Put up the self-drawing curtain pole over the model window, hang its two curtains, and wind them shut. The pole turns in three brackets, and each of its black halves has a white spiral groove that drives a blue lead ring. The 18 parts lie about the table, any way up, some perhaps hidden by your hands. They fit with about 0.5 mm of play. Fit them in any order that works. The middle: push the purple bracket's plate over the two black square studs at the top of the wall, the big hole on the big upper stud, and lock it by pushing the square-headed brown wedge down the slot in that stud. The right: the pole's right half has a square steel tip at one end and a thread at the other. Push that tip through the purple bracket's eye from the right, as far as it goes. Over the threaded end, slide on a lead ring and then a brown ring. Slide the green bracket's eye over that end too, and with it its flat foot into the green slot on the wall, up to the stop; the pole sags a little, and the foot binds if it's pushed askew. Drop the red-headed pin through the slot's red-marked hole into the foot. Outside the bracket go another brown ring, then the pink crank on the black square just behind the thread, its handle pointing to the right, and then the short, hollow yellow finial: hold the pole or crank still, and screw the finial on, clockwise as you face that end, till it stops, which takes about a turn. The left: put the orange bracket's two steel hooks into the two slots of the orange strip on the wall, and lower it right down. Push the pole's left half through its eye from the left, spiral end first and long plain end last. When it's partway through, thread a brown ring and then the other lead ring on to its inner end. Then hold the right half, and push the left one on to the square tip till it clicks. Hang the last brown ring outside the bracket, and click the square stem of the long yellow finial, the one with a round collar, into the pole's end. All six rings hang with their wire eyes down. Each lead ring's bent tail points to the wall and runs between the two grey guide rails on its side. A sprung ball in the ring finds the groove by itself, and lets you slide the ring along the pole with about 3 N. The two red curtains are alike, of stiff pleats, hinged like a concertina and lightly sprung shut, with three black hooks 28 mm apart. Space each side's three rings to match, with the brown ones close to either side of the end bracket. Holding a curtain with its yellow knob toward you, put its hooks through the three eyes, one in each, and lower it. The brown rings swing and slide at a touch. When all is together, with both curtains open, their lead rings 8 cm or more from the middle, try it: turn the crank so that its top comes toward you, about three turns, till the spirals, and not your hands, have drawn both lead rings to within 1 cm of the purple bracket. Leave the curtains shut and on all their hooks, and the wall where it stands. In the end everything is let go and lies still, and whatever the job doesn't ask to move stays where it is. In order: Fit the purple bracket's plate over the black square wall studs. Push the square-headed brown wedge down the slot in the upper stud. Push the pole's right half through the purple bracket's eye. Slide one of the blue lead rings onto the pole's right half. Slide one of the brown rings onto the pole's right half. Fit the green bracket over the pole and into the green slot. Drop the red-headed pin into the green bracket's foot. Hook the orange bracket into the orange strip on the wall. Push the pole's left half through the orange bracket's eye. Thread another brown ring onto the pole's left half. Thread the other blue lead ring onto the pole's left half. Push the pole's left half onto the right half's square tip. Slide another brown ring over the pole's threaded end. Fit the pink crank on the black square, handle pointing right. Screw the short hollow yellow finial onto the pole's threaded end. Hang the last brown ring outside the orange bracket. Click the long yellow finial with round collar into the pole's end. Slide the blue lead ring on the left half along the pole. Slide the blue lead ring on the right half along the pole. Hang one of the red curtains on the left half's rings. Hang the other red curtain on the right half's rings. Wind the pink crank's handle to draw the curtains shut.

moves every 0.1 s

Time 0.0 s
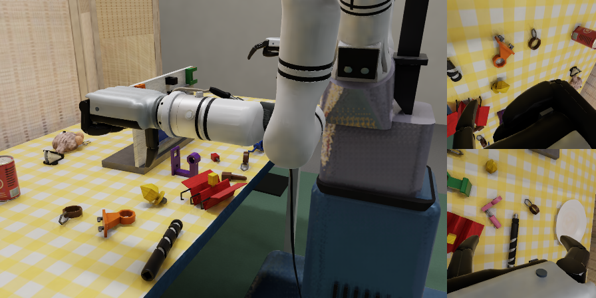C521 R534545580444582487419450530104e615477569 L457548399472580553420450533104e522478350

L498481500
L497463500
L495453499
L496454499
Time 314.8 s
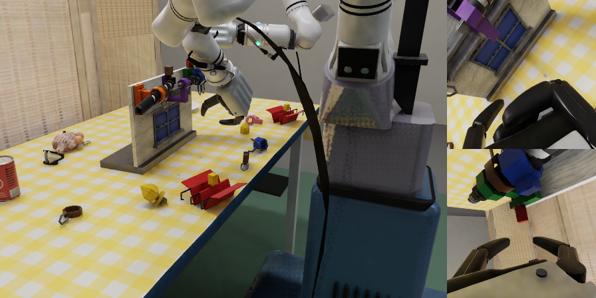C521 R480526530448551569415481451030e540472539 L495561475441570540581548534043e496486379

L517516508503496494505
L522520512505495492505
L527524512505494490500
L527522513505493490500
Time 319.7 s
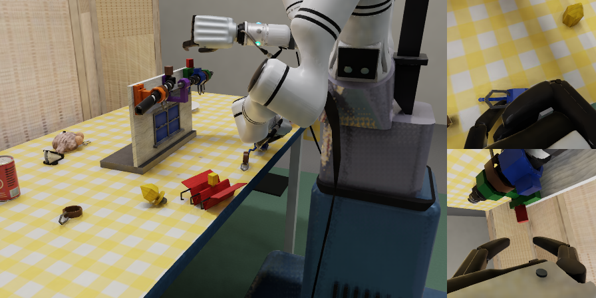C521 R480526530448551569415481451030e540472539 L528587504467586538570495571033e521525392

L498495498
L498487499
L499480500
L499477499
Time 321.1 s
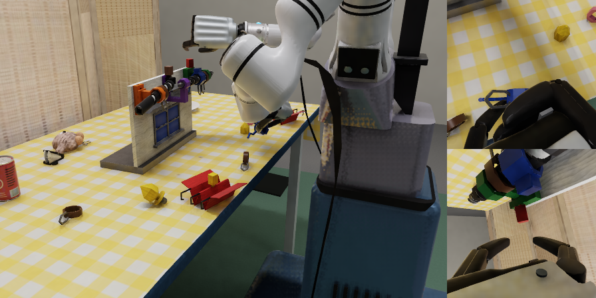C521 R480526530448551569415481451030e540472539 L528575504466585540570495571033e509516391

L500503498498499498490e475478514
L500503498498499498490e477478516
L501503498498499497490e481480516
L502502498498499496490
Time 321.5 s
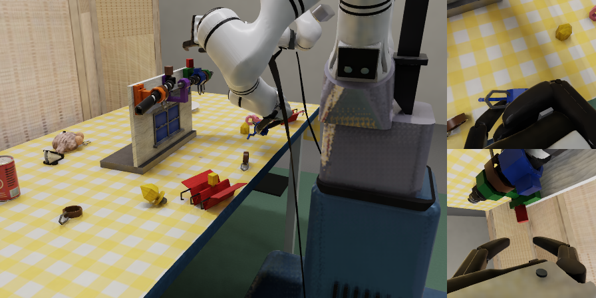C521 R480526530448551569415481451030e540472539 L528576503466586538570496572033e501508396

hold
hold
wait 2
L490486501507497502490
L481472502514495505490
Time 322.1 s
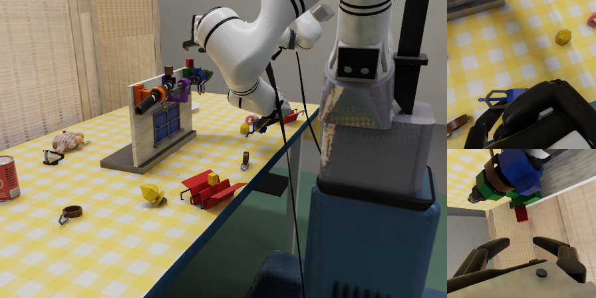C521 R480526530448551569415481451030e540472539 L525573504464583543568492573033e502509394

L478467502516493505490
L480467502516492505490
L483467502515491505490
L485467502515491505490
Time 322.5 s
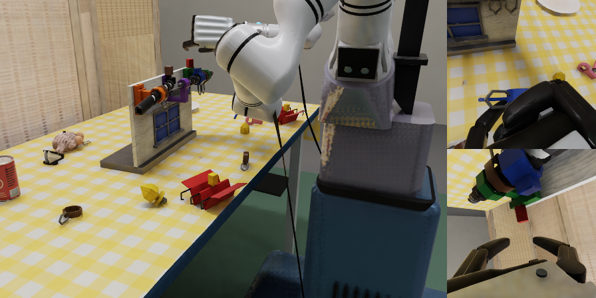C521 R480526530448551569415481451030e540472539 L517559504452568555561481577033e510514385

L486468500515491505490
L487469499515491505490
L488469497516492505490
L487469495516492505490
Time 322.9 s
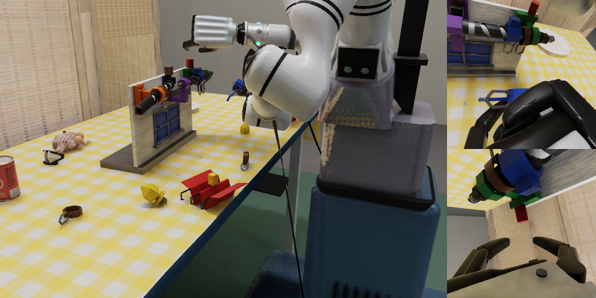C521 R480526530448551569415481451030e540472539 L512546503440551562554469578033e519520381

L487471491516493505490
L487472488517494505490
L487474485517495505490
L487473483517497504490
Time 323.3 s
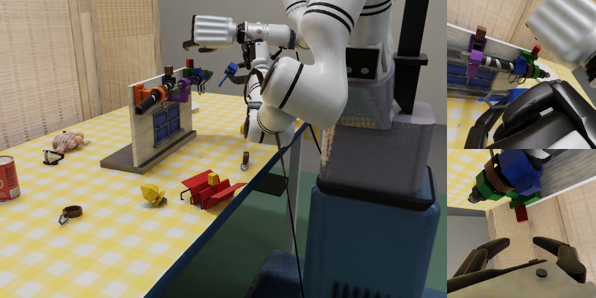C521 R480526530448551569415481451030e540472539 L506535498432531567551454573033e524523381

L487472483518499504490e494502511
L487472484518501505490e489501517
L487472487518503505490
L487471489518503504490
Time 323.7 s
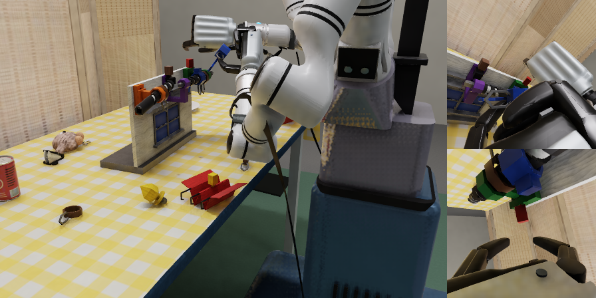C521 R480526530448551569415481451030e540472539 L501523492432509573555440558033e521524387

L488470490518504505490
L488469490517505505490
L493481495510502503490
L498494499503500501490e495498508
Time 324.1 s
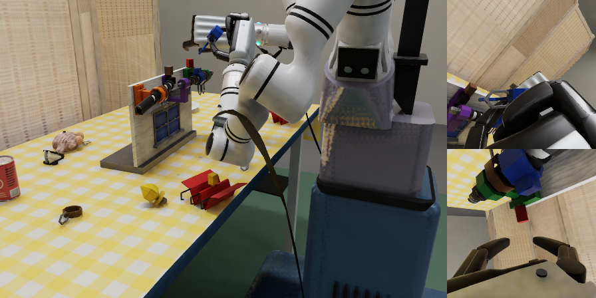C521 R480526530448551569415481451030e540472539 L497514489436492576560433544033e518524396

Le496498503
hold
hold
hold
R503498495493497500500
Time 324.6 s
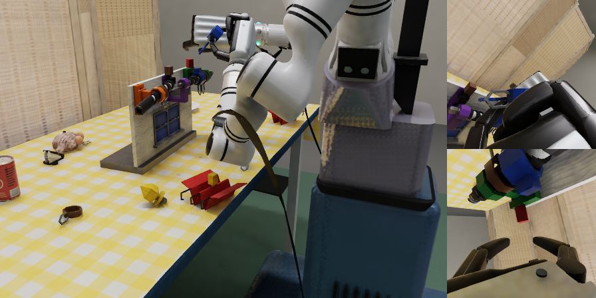C521 R480526530448552567416479450030e540471540 L497514489436492576560433544033e517524397

R506496490485495500500
R507495489483495500500
R507495488482494500500
R508495488482494500500
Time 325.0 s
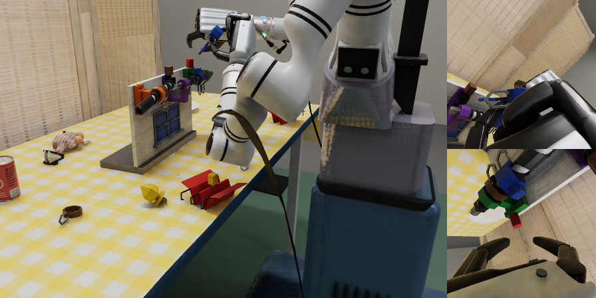C521 R483524524443567546420466451030e543468545 L497514489436492576560433544033e517524397

R509494489483495500500
R509494489483495499500e514496518
R508494489483494499500e515496518
R508493488482494500500
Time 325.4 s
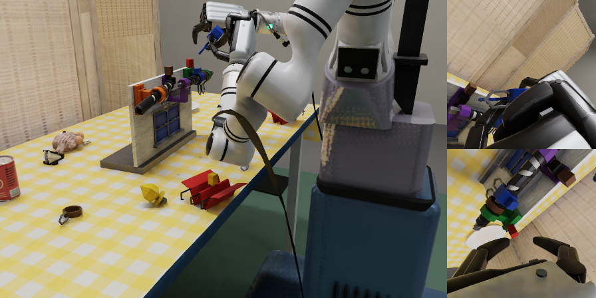C521 R486522519440577522424453455030e548467551 L497514489436492576560433544033e517524397

R508493488483495500500
R509493489483495499500
R509492489483494499500
R509492490484494499500
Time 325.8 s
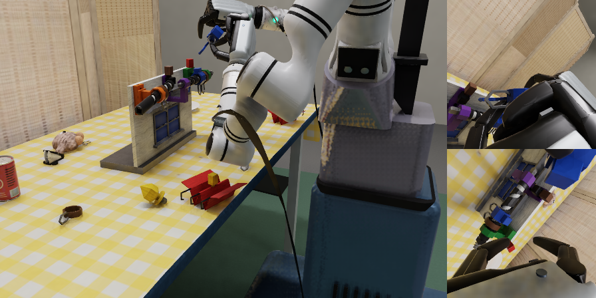C521 R490518514440580495427443463030e552465555 L497514489436492576560433544033e517524397

R509492489483494498500
R509492490483494498500
R509492490484494498500
R509491491484494498500
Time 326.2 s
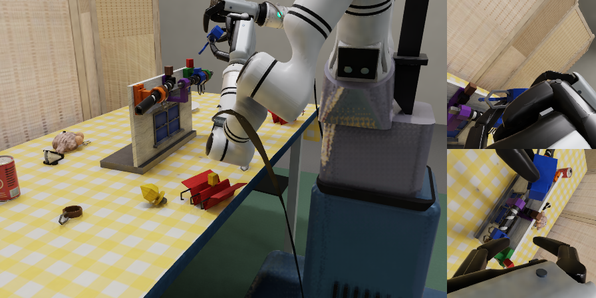C521 R493514508444577469428436473030e556464558 L497514489436492576560433544033e517524397

R509490491483494499500
R509491492484494499500
R509491492484494498500
R509490492484494498500
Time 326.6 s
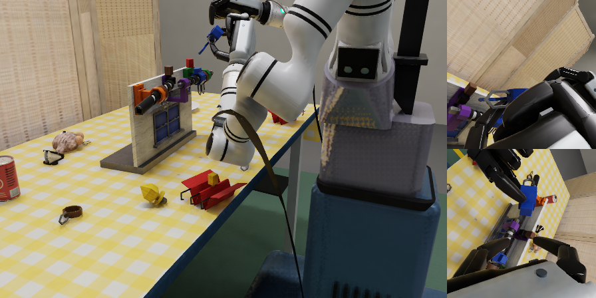C521 R497510504450567445428433484030e559465561 L497514489436492576560433544033e517524397

R510490492484494498500
R510489493483494497500
R509488493483494498500
R505493497492496499500
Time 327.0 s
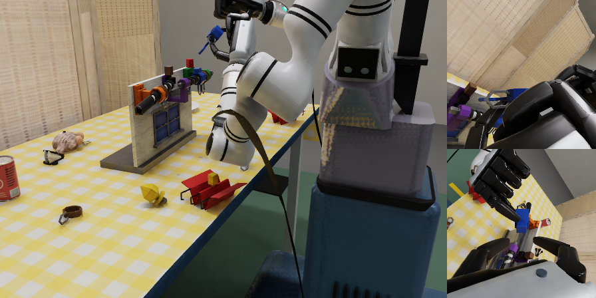C521 R501506501458553426427432493030e561465562 L497514489436492576560433544033e517524397

R501498499
hold
hold
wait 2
R497505495499501500500
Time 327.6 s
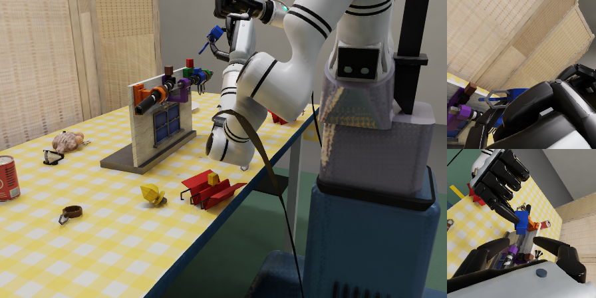C521 R501506501458553426427432493030e561466562 L497514489436492576560433544033e517524397

R494509490
R495506491498500499500
R495505492
R495506492498500500500
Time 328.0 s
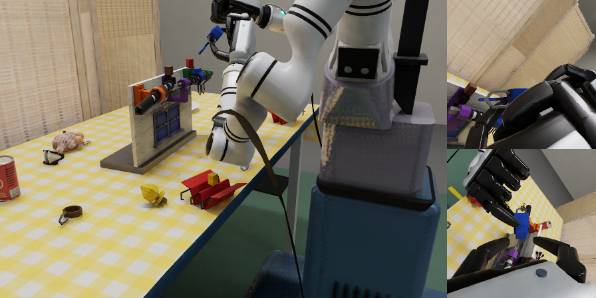C521 R499508497459552425426433495030e558470560 L497514489436492576560433544033e517524397

R496506492
R497504494
R497503495
R497503494
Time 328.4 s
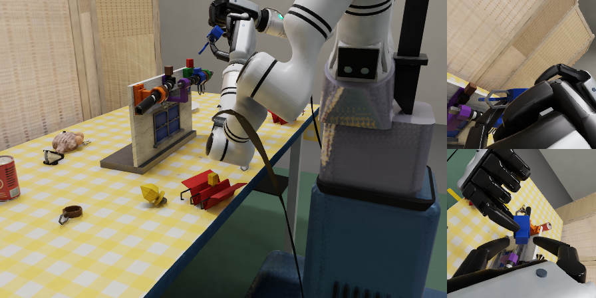C521 R497510495458551425426433495030e557473559 L497514489436492576560433544033e517524397

R497503495
R498503495500500500488
R498502496500500500488
R499501497499500500475
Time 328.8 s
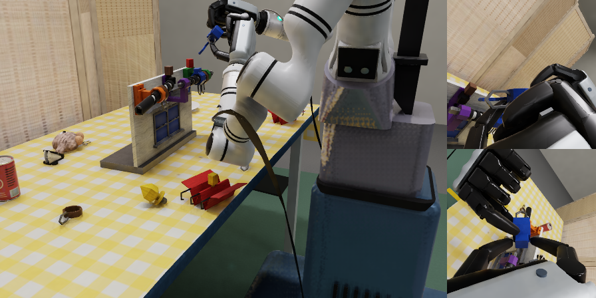C521 R497511494458551425426433495019e556474558 L497514489436492576560433544033e517524397

R500500499499500500480
R500500499500500500488
R500500499500500500488
R500500500500500500488
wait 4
L500500500500500500514
L500501500500500500509
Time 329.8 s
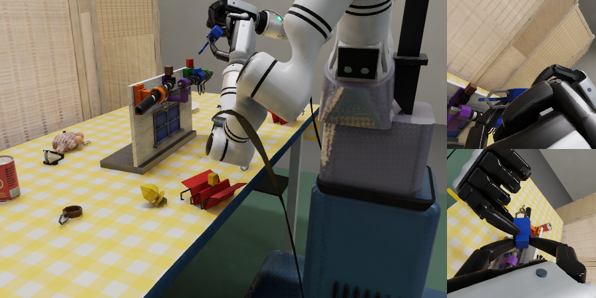C521 R496511494458551425426433495016e556474558 L497514489436492576560433544033e517524397

L501501499500500500521
L501500498500500500517
L500500499500500500510
Le496497500
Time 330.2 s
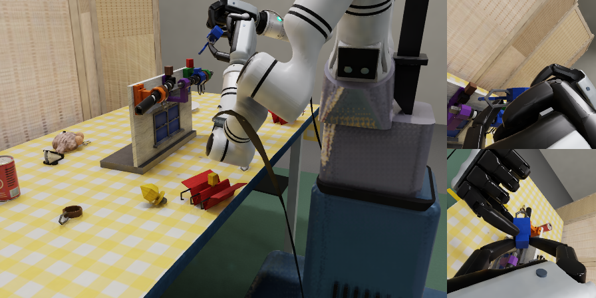C521 R497511493459551425426433495016e556474558 L497514489436492576561434544045e517523396

L503501495
L507501490
L508501488
L507501489
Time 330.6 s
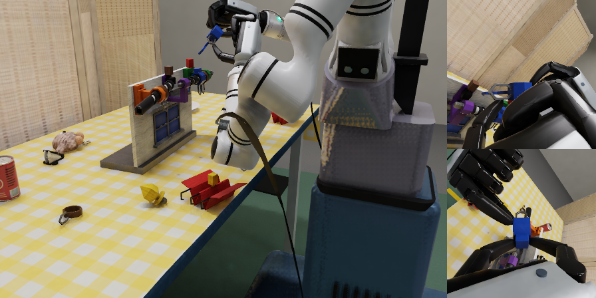C521 R496511493459551425426433495016e556474558 L500515485436492576561434544045e517523393

L506501491
L505501493e496496495
L504501494e495495496
L504500494
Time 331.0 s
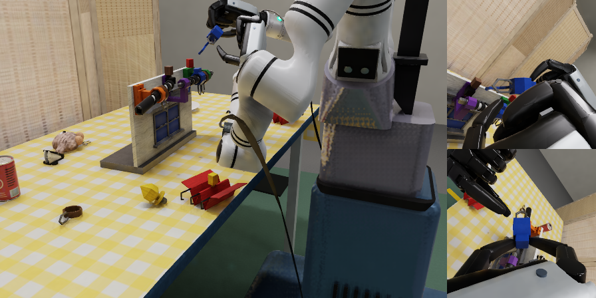C521 R496511493459551425426433495016e556474558 L502515483436492576561434544045e517522391

L504500494
L503500494
L501500496
hold
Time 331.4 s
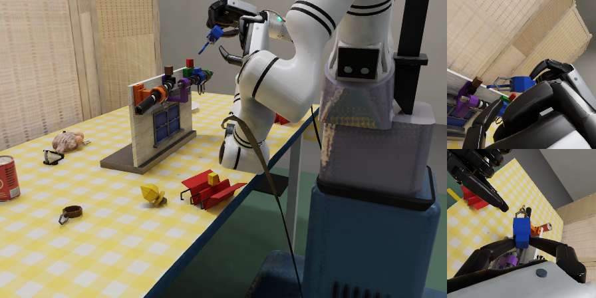C521 R496511493459551425426433495016e556474558 L503515481436492576561434544045e517522389

hold
hold
R497505497505497500490 L500487493
R494510495510494501490 L501473486
R494511495511494501490 L500473485
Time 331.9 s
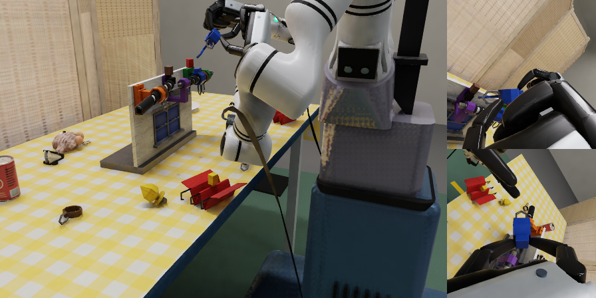C521 R495513492461557427427433486016e554471557 L504508478436491576561433543045e515518383

R494511495511494500490 L500474486
R494512494513493500490 L500471486
R494511495511494501490 L499474488
R493512495513493501490 L498487494
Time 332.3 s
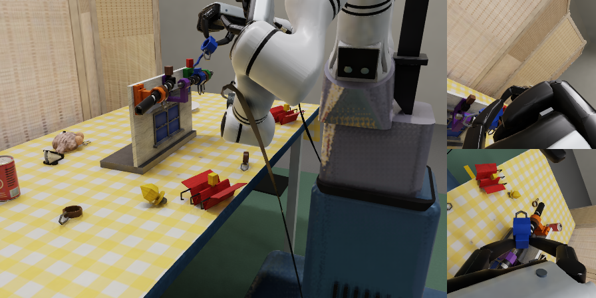C521 R492518490467568434430436469016e552466554 L504498473436491577561433543045e514511374

R492514493516491501490 L498497498
R491515493517491501490
R491516494517491501490
R492515494517491501490
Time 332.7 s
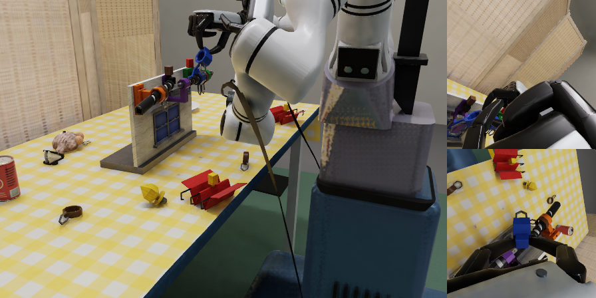C521 R488523487473581448436444446016e548459549 L504498472436492576561434544045e514511373

R491515494517491501490
R491515494517491501490
R491515495518491501490
R492515495518491501490
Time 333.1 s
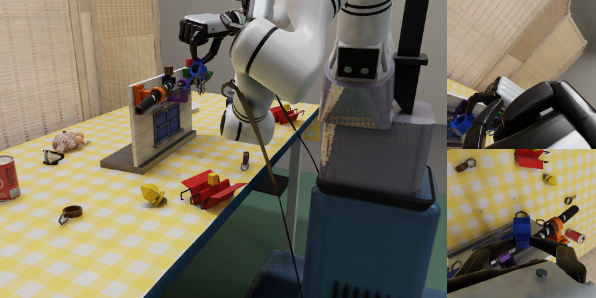C521 R485529485477591466446459427016e545453542 L504497472436492576561434544045e514511373

R492514496518492501490
R492514497518492501490
R491513498517492501490
R495508500510496501490
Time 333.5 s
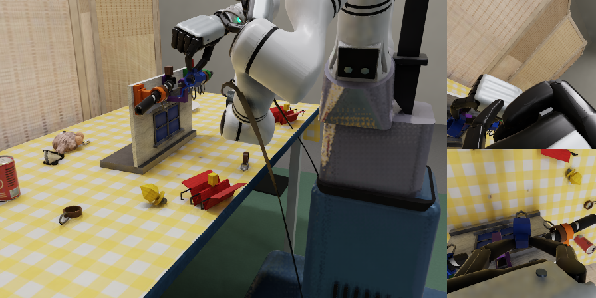C521 R482534483478596485455476414016e542447535 L504497472436492576561434544045e514511373

R495507500509496501490
R495509500511495500490
R495508499511495501490
R498506500507498500490
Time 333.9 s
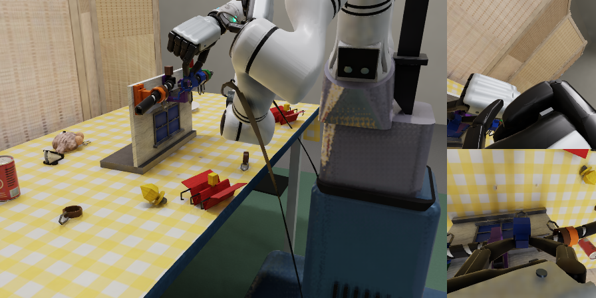C521 R480536483477597496460487409016e541445530 L504497472436492576561434544045e514511373

R497506501507498500490
R495506502509497501490
R494506502510496501490
R496506502509496501490
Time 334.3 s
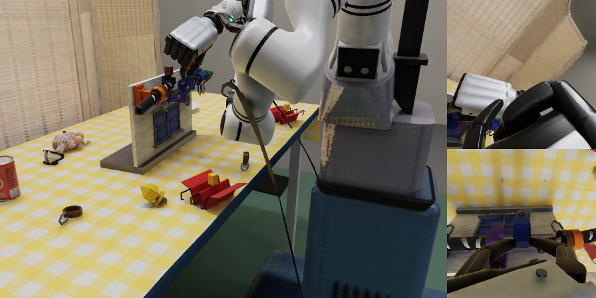C521 R478538483475597506464497407016e541443526 L504497472436492576561434544045e514511373

R498504501505498500490
R500503501
R500502501
R500502501
hold
R500502501
R501502501
R501502501
R501502501
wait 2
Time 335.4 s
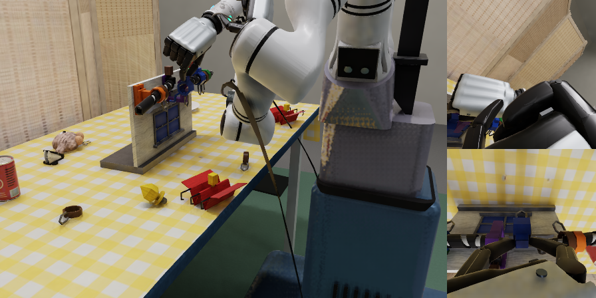C521 R477538484475597509465500406015e541443525 L504497472436492576561434544045e514511373

hold
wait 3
R497500501501500501490
R494499502501501502490
R492498503
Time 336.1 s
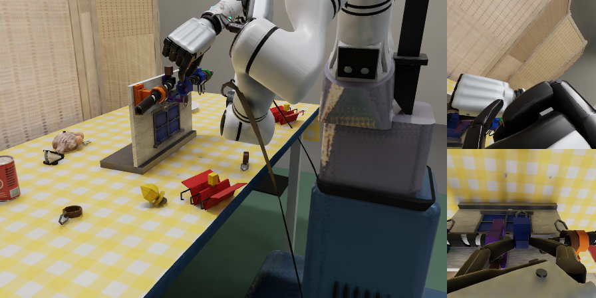C521 R476538484474596510465501406015e541443525 L504497472436492576561434544045e514511373

R492499502
R492500503
R492500503
R494499503
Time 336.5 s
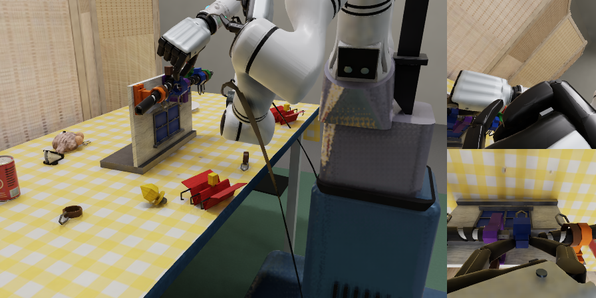C521 R473538485474596510465501406015e540444525 L504497472436492576561434544045e514511373

R495499502
R494500503
R495500502
R498500501
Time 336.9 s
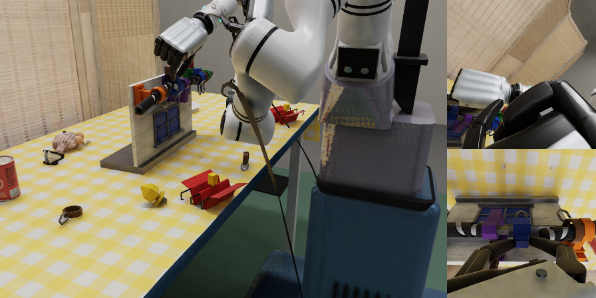C521 R471538486474596511465501406015e539445525 L504497472436492576561434544045e514511373

hold
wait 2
L495508499500502492500
L490517497500504484500
L489521495501504482500
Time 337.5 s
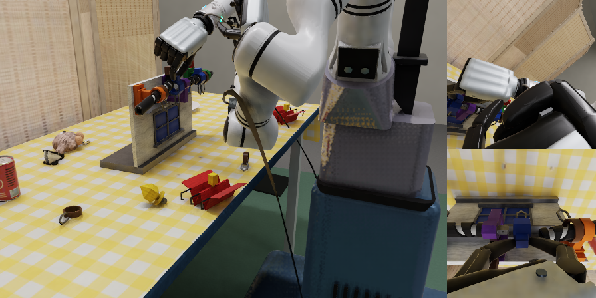C521 R471538486474596510465500406015e539445525 L501502472438501579552425542045e515512374

L489520495501504482500
L489520495501504482500
L489521494501504482500
L489522494501504482496
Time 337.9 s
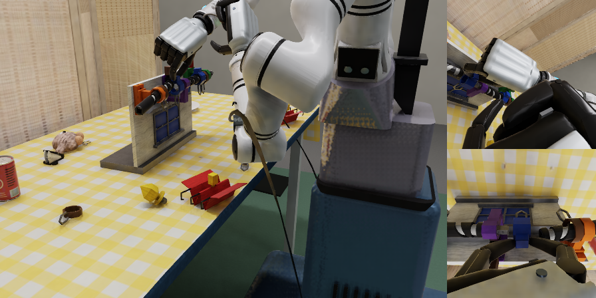C521 R471538486474596510465500406015e539445525 L496511470446516583532413538045e517515374

L488522494501504482500
L489522494501504482500
L489522494501504482500
L489523494502504482500
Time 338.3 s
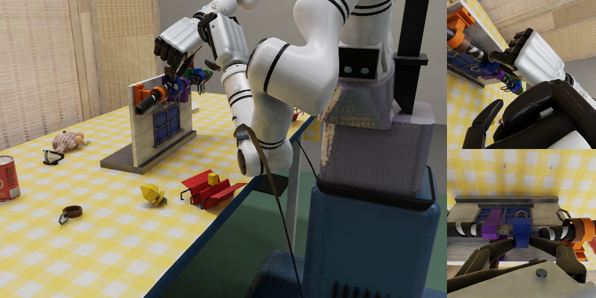C521 R471538486474596510465500406015e539445525 L492520467459528587510407535045e519516375

L489523494502504483500
L490524494502504483500
L490524493502504483500
L490525493502503482500
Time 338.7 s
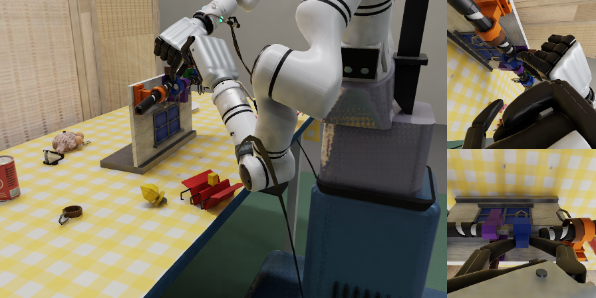C521 R471538486474596510465500406015e539445525 L487530465473535590488406532045e521518376

L489525492502503482500
L490526492502504482500
L490526492501504483500
L491526492501504483500
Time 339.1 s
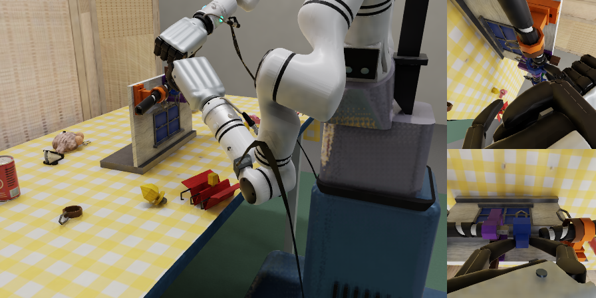C521 R471538486474596510465500406015e539445525 L483540461489537592465412531045e522519376

L491526491502503483500
L491526491502503483500
L492526491502503482500
L492526490502503482500
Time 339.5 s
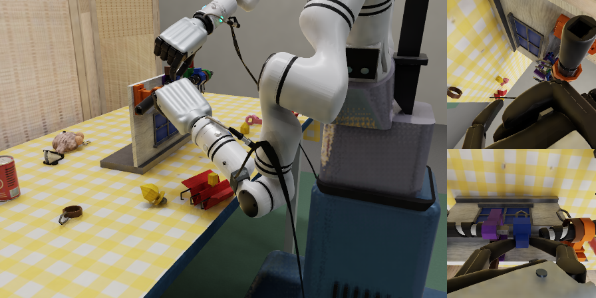C521 R471538486474596510465500406015e539445525 L479550457504534594444423530045e523520377

L492525489502504483500
L492524488503503483495
L492523488503503483495
L492520488503503483500
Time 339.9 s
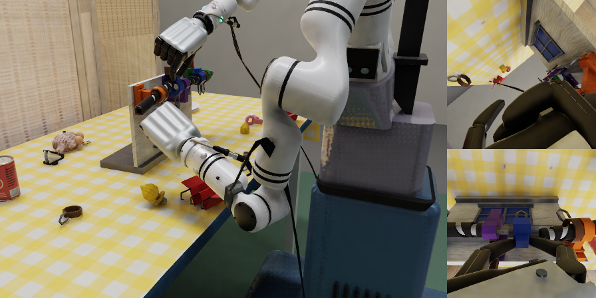C521 R471538486474596510465500406015e539445525 L476559452517525595427439529041e524522379

L490518487503503484500
L488513486505504484500
L486509486506504484500
L481501487506503485500
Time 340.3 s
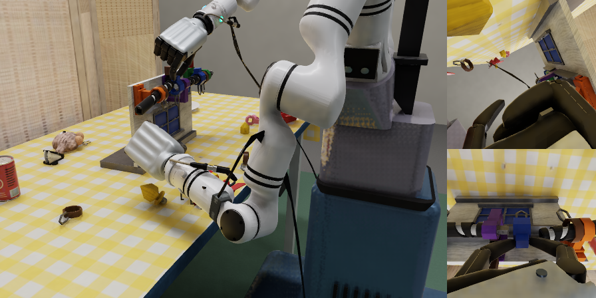C521 R471538486474596510465500406015e539445525 L470563445527510596415457529041e524524383

L477495489507504486500
L473485488508504486500
L472480490508504488500e489497508
L471472490510505487500e486493504
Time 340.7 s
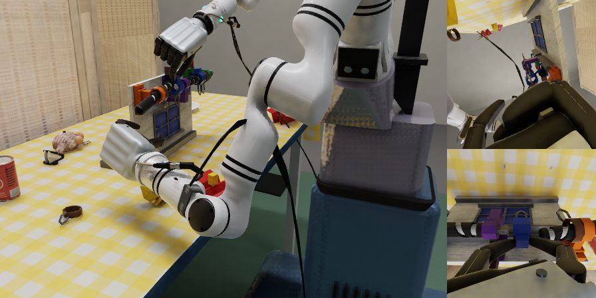C521 R471538486474596510465500406015e539445525 L459556440532489594408474529041e521523386

L470469491510505489500
L483482495506503495500
L494496499
L500501502
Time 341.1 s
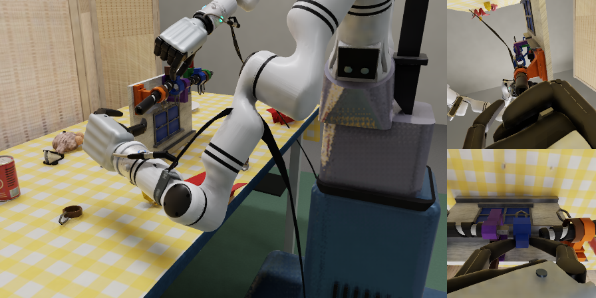C521 R471538486474596510465500406015e539445525 L453550438533481592407479529041e517521387

hold
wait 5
L503499508
L505498514
L504498512501501499500
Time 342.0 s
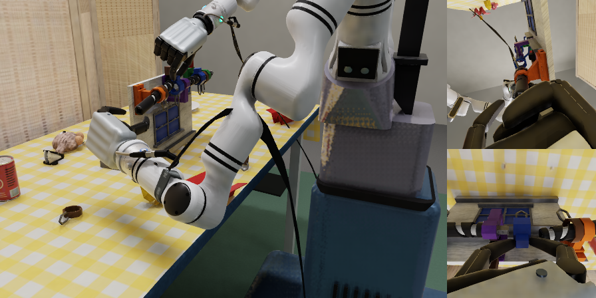C521 R471538486474596510465500406015e539445525 L455549442535480591407478531041e517521387

L503497510e485477474
L503497509e485476473
L503493506
L501497504501501499500
